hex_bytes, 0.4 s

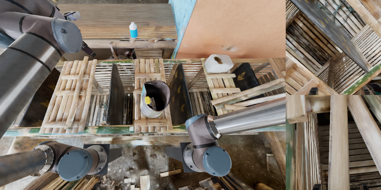R 903 740 216, -38 93 4, 11 0 99, 55. L -268 421 435, 22 95 22, -72 0 69, 61. Camera 774, 1 91 41, 100 -1 0

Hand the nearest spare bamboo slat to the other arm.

7BE7FB88D8008008005DE8008008008008008004E1
